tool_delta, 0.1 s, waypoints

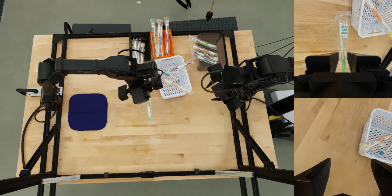R 262 813 243, -49 87 -10, -44 -15 89, 49. L -4 862 250, 35 92 -19, 93 -31 21, 17. Camera 1027, 0 96 26, 100 0 0

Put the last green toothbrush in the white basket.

R500500500501500501501 L531589498481484462483
